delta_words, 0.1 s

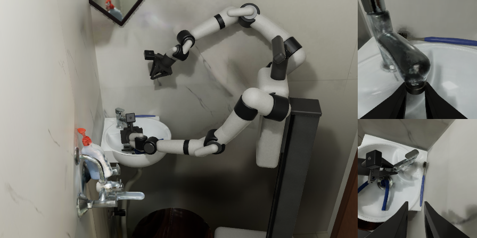R -117 898 1656, -64 77 9, -18 -27 95, 19. L -235 1172 1622, -23 27 93, 97 2 24, 21. Camera 1181, 0 56 83, 100 0 0

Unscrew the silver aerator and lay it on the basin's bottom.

R right 0 tipaway 0 open 1 L down 4 near 2 tipnear 1 ccw 1 tipright 1 close 21
